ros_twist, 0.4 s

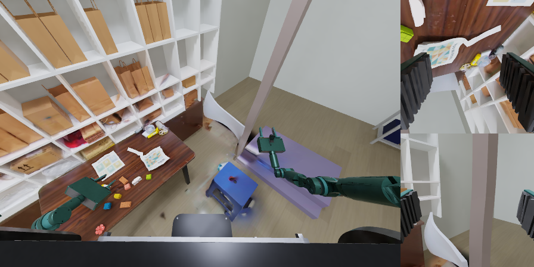R 665 -453 261, 97 -1 24, -1 -100 0, 80. L 327 531 213, 76 -5 -65, 39 84 39, 53. Base. Camera 61 1 945, 64 1 -77, 1 -100 -1

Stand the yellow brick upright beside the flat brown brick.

right_twist: {linear: {x: 0.014, y: 0.001, z: -0.010}, angular: {x: 0.00, y: -0.08, z: 0.01}}
right_gripper: {position: 0.080}
left_twist: {linear: {x: -0.019, y: 0.004, z: -0.020}, angular: {x: -0.16, y: 0.00, z: 0.13}}
left_gripper: {position: 0.051}
cmd_vel: {linear: {x: 0.000, y: 0.000}, angular: {z: -0.002}}
